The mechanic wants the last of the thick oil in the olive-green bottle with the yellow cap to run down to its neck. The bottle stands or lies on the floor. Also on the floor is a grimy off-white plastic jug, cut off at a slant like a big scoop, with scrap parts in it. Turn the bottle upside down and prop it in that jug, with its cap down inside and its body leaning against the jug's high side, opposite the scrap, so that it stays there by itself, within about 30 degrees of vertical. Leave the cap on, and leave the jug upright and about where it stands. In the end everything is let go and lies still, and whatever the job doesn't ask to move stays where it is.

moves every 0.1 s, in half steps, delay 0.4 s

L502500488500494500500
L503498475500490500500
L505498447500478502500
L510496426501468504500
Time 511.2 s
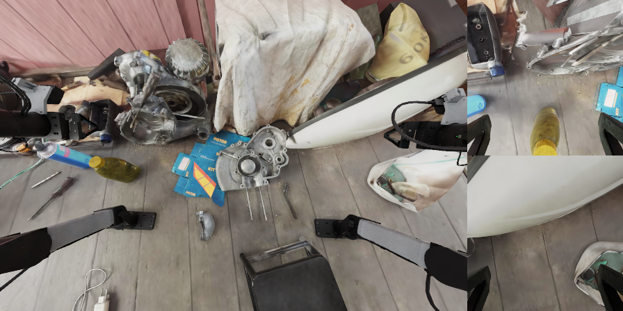C570 R626604306503588548600500493098 L385604316504588548600498494098

L511504416502458502500
L503514421502452502500
L496526428500450500500
L490528441500450502500
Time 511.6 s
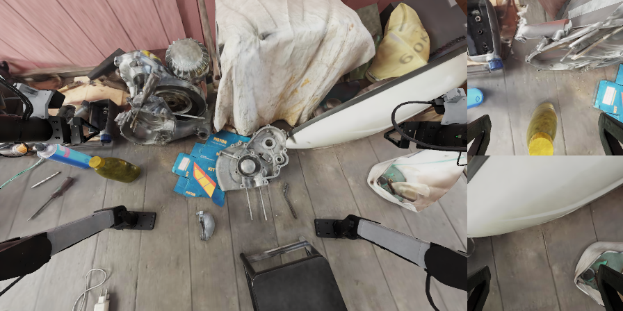C570 R626604306503588548600500493098 L387605309501589546600498500098

L488520455502458502500
L485516464504462501500
L484512470504468501500
L484512474504472501500
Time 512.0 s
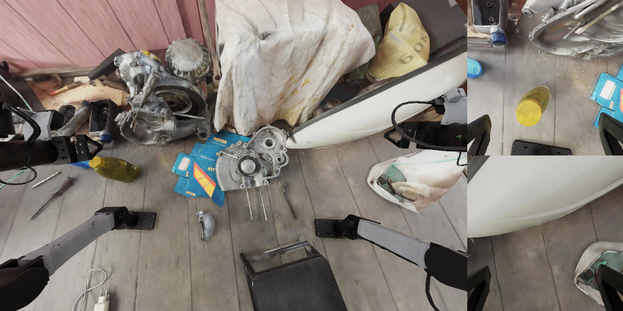C570 R626604306503588548600500493098 L390608296492589545598499519098

L487512480503478504500
L489508479503482504500
L490504485503484504500
L488504485504486501500
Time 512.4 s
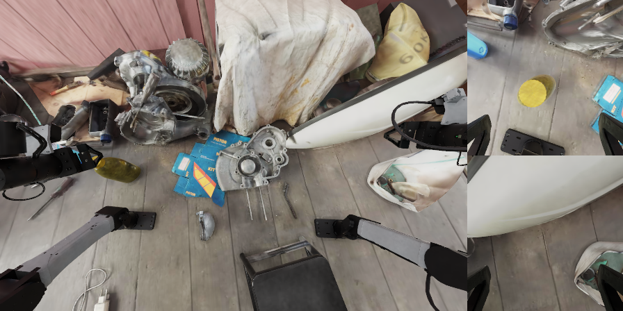C570 R626604306503588548600500493098 L389611290486588546594498533098

L488506485502486502500
L490506483503486504500
L490504489503490504500
L491500493505492503500
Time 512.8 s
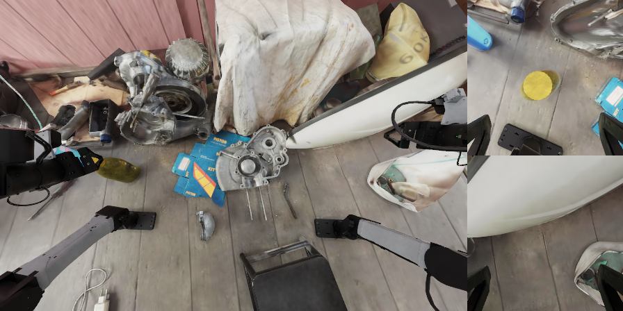C570 R626604306503588548600500493098 L388612288483588545592498538098

L491498495503494504500
L492498497503496504500
L494498499
L494498499
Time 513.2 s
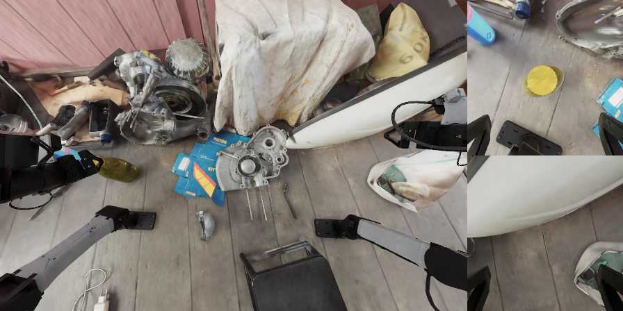C570 R626604306503588548600500493098 L388614286482588544591498542098

L494496499
L494496499
L494496499
L494496499
L494496499
L496498499
L498498498
hold
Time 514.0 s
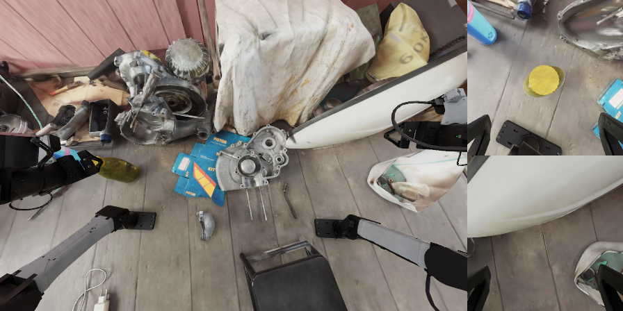C570 R626604306503588548600500493098 L387614286481588544590498543098

hold
hold
L496508503
L495516509
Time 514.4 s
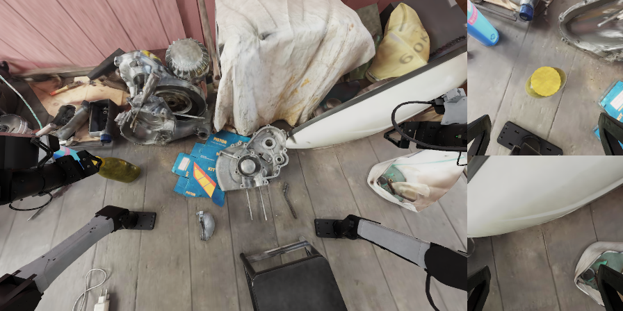C570 R626604306503588548600500493098 L387613286479587545590499544098

L491532521
L488544532
L493536521
L496536517497506496500
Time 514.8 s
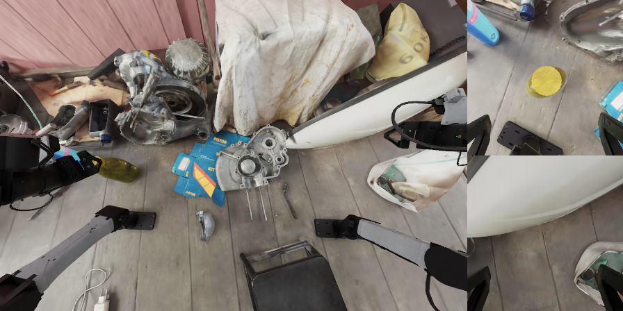C570 R626604306503588548600500493098 L387614286479587545590499544098

L497532521499506496500
L499534520497506496500
L502526514497508496500
L502522512497506496500
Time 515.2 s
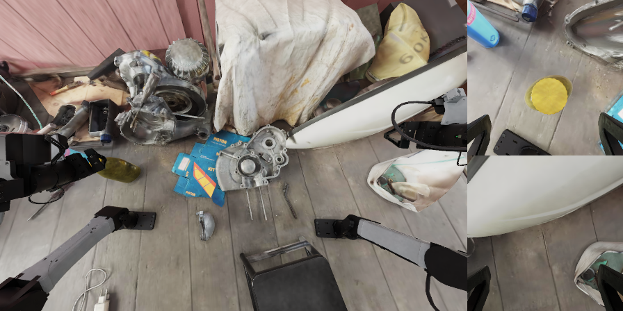C570 R626604306503588548600500493098 L384620290477586545589500546098

L502520512499506496500
L502520514499506496500
L502518512499506496500
L501516510499506496500
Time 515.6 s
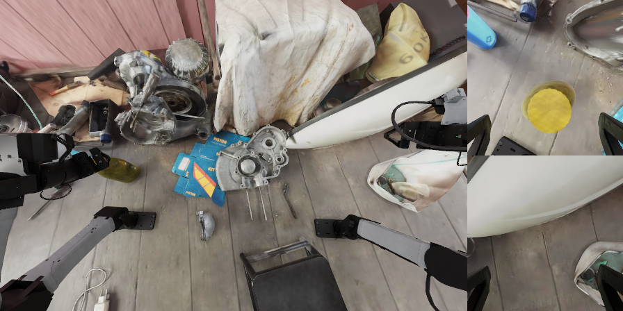C570 R626604306503588548600500493098 L383625292477587544589500546098

L502516512499506496500
L502516512499504496500
L503512510499504496500
L505508507
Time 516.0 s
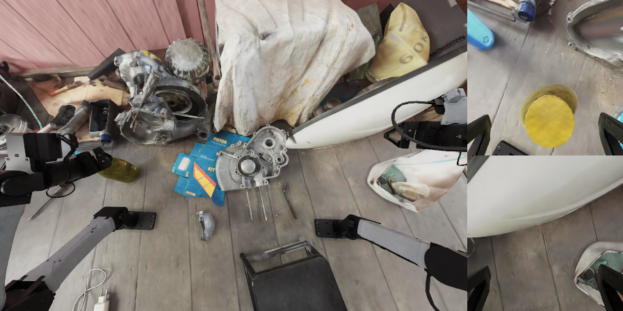C570 R626604306503588548600500493098 L382628293477587544589500546098

L505504505
L505504507
L505504507
L505504507
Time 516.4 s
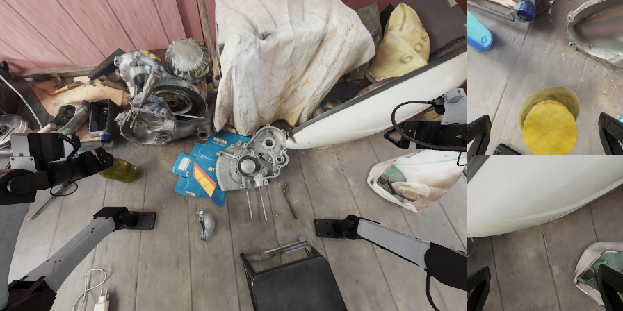C570 R626604306503588548600500493098 L382629294477587544589500546098

L505504505
L505504505
L503504504
L503504504
L503504506
L503504506
L503504504
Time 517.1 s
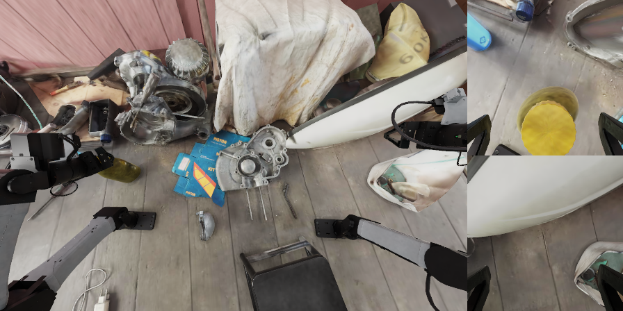C570 R626604306503588548600500493098 L382629294478587544589500545098

L503504504
L503504504
L503504504
L503504504
L503504504
L502504502
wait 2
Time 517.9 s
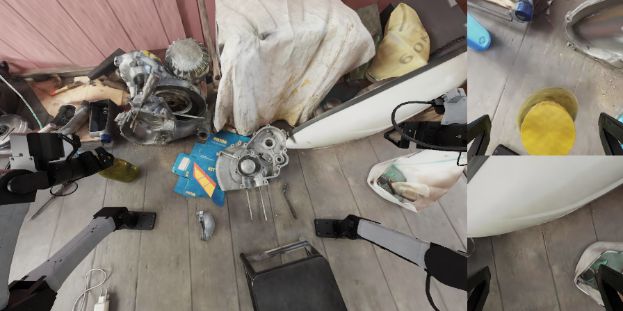C570 R626604306503588548600500493098 L382629295479587545589499545098

hold
hold
L500498500502500500460
L500498500502500500460
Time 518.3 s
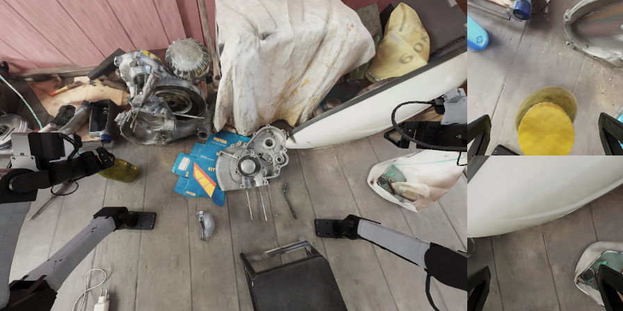C570 R626604306503588548600500493098 L383630295479587544590499544098

L500498500500500500460
L500498500500500500460
L500498500500500500460
L499504496498500500463
L499504496498500500463
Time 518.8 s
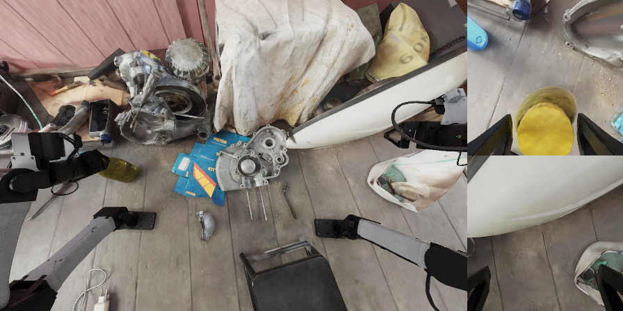C570 R626604306503588548600500493098 L383630295480587544590499544048

L499504496498500500463
L499504496
L499504496
L499504496
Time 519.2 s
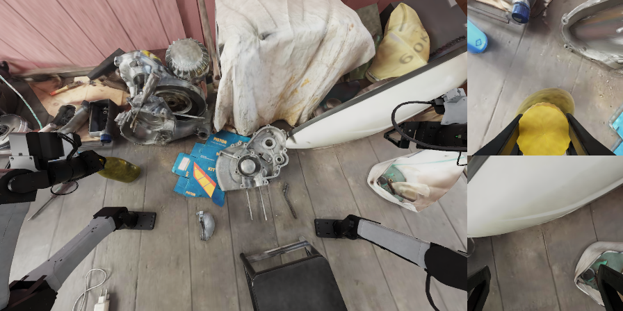C570 R626604306503588548600500493098 L383629296480586546590498544038

L499504496
L499502496
hold
L498494500502500502490
L496488503506498501490
L495482505508498503490
L495476507510498503490
L495476507510498503490
L495476507510498503490
L495476507510498503490
L495476507510498503490
L495476507510498503490
L495478507508498503490
L495480507508498503490
L495480509506498503490
L495478509506498503490
L495474509506498503490
L495468507508498503490
L495460507508498503490
L495454507510498503490
L495450511512498502490
L495446511510498503490
L495442511510498503490
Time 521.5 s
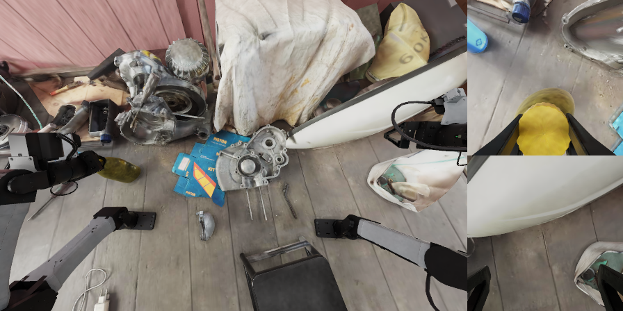C570 R626604306503588548600500493098 L383629295480587545590498544038

L495434511510498503490
L495426511510498503490
L495422511510498503490
L495424511510498503490
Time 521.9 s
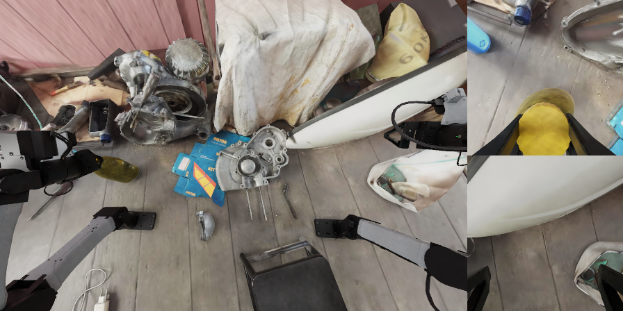C570 R626604306503588548600500493098 L383625295480587546590498544038

L495436511510500503490
L495448509510498503490
L497462506510500503490
L497468505508500503490
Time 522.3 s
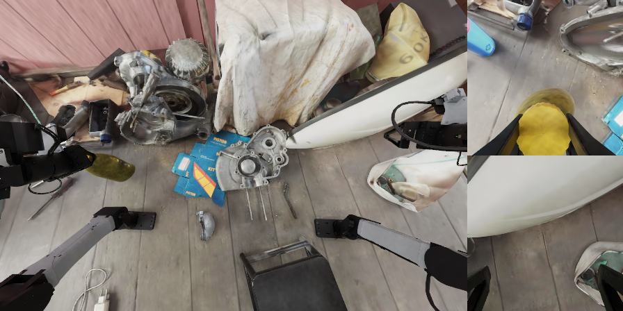C570 R626604306503588548600500493098 L383618295480587546590498544038

L497472506508500503490
L497472506508498503490
L497472506510498503490
L497474506510498503490
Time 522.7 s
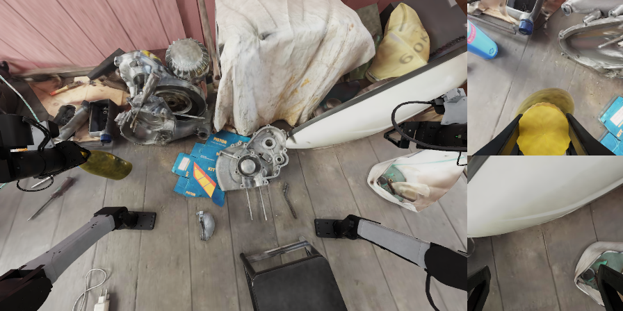C570 R626604306503588548600500493098 L382614296479587545590498544038

L497474505510498503490
L497472505510498503490
L497474505510498503490
L497474505510498503490
L497474505510498503490
L497474505510498503490
L497474505510498503490
L497474505508498503490
L498480502506498503490
L498490502
L498496500
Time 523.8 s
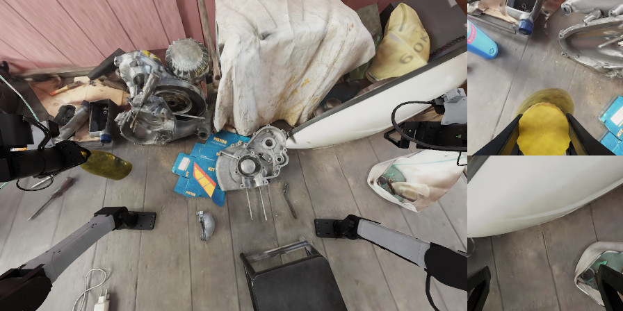C570 R626604306503588548600500493098 L382613296479586546590498544038

hold
hold
hold
L510498499502506500490
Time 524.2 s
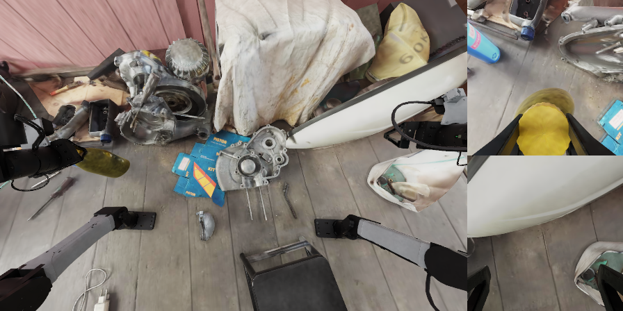C570 R626604306503588548600500493098 L382611297478585548590498544038

L520498497502512502490
L540500495502526502490
L554504493501536504490
L563508489499544506490
L565514487497548508490
L563520485497548510490
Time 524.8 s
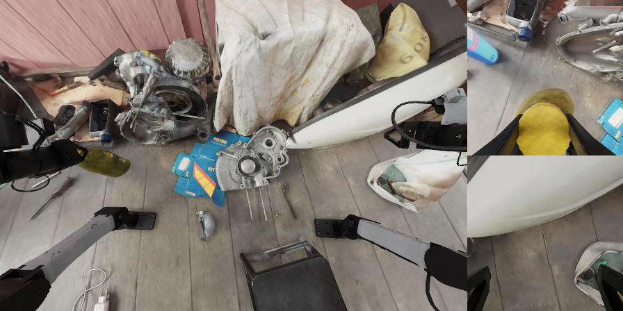C570 R626604306503588548600500493098 L385610296480584551592498539038

L560526484496548513490
L561528486498550514490
L561526490498550514490
L562526494500550516490
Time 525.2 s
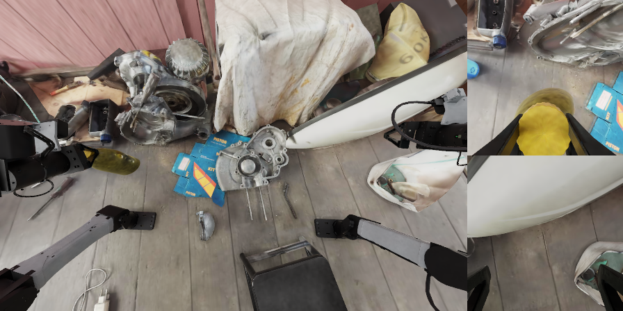C570 R626604306503588548600500493098 L397608295493582557599498514038

L562524494504550516490
L562524494506550517490
L561524492507548519490
L562522494509548521490
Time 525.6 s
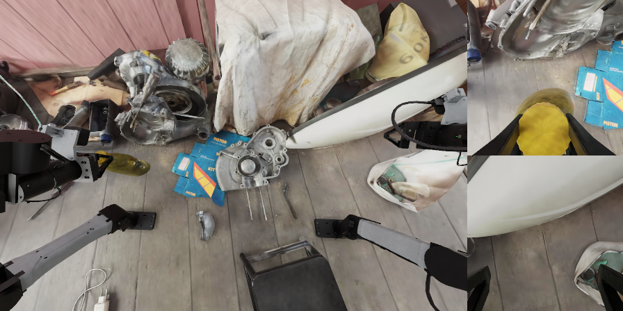C570 R626604306503588548600500493098 L408609292507581559599502486038

L562522494511548521490
L564520493513548522490
L564522493515548522490
R488502500499498506500 L568522495519546524490
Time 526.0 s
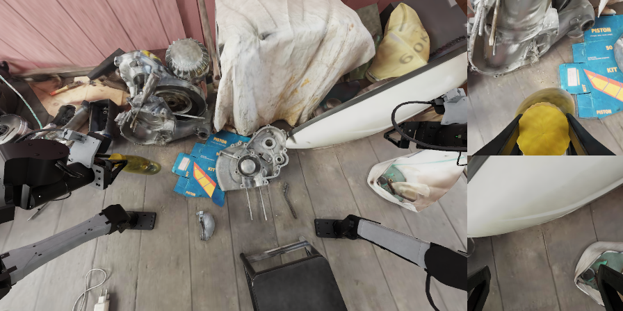C570 R626604306503588548600500493098 L420610290520578559591508459038

R474502500497496510500 L568522493522544525490
R445504499495492523500 L568520493524544525490
R418504503494488533500 L566518493528540525490
R430498505496490529500 L542520498521528523490
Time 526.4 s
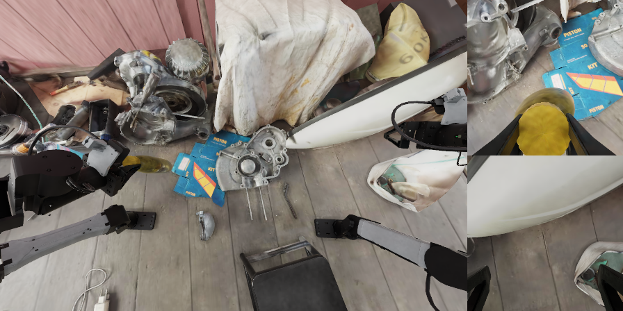C570 R626604306503588548600500493098 L432609288533574559577516438038

R424494504496490531500 L538518497523526523490
R416490503495490535500 L544514498527526523490
R422486503498492533500 L542514500527524519490
R417482501497492535500 L544516498529524520490
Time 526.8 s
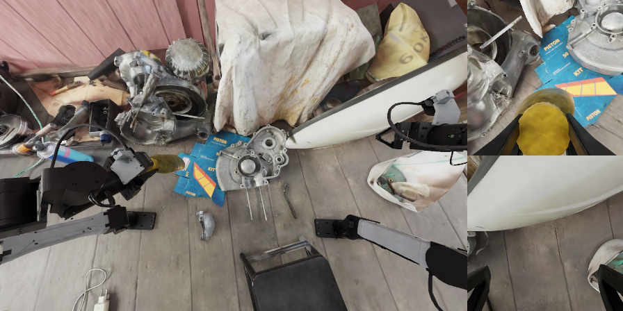C570 R618606305491590543599511498098 L445610286541570558559528424038

R411482500493490539500 L548514496533526522490
R421482501492490533500 L542514496529522520490
R417480499491490536500 L544512494533522522490
R409476496491488540500 L548512494537522523490
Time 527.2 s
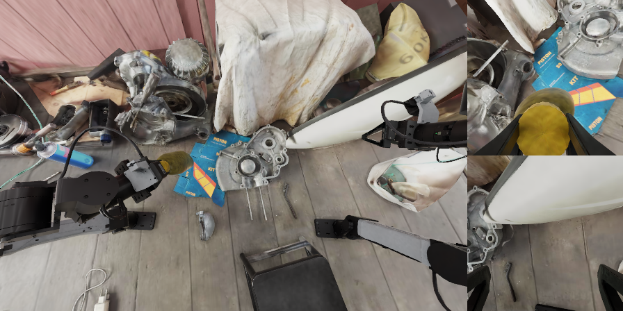C570 R608607305478590538597523501098 L452609284546566559549537421038

R421476497493490535500 L540510497535518519490
R417472495491490536500 L540510497537516521490
R410470494487488538500 L544508494541516523490
R422470492490490534500 L538506497539514519490
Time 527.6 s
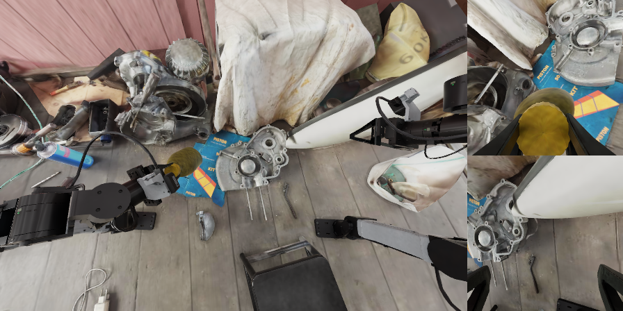C570 R595607305460587530591541504098 L463608281554558561534551421038

R420468491487488536500 L539508493541514521490
R412464490485488538500 L543504492545512522490
R424466490488488534500 L536506495541510521490
R422464488487488536500 L537506491543508522490
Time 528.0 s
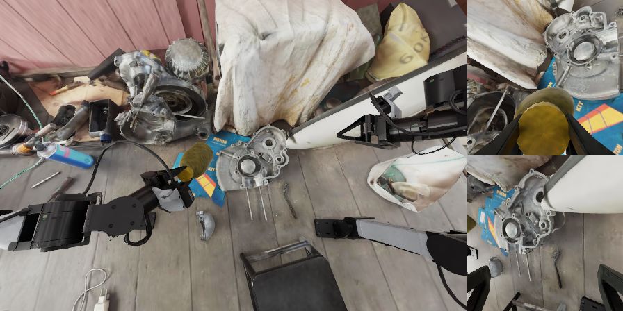C570 R584605305446581521584555505098 L473607278559551563524563426038

R416458489485486538500 L541500488549508522490
R426460492488488534500 L533502491543506520490
R422458492487486536500 L532506486546506524490
R416452489485486538500 L540504482552504523490
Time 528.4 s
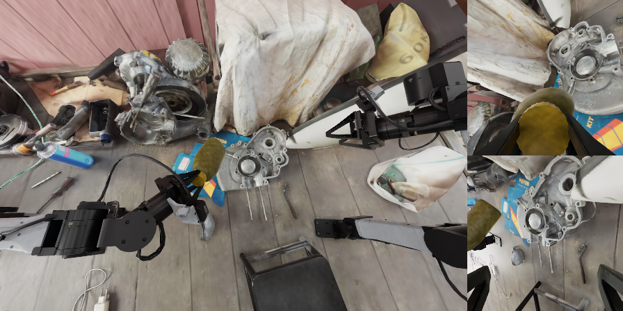C570 R573603303434574512575567503098 L481605275563542565516575436038

R428456490488486532500 L532504486545502522490
R427456484482486533500 L532510482546502528490
R421450484481482537500 L536506481550500526490
R433456485484484532500 L528504484541498521490
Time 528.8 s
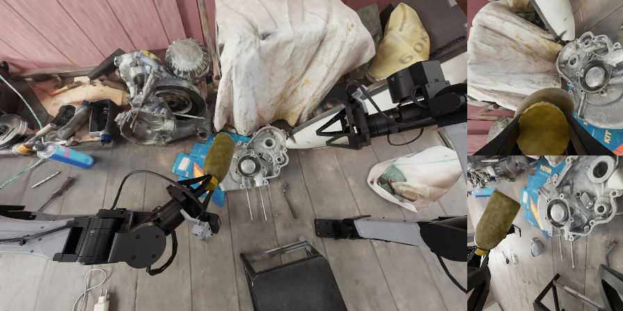C570 R561600303423563501563577502098 L491601271567529568513586451038

R431456485482484533500 L525510478540500525490
R427452482483482535500 L527506478539498523490
R431454481482480531500 L531500474539500519490
R445460481483484526500 L532502471539502521490
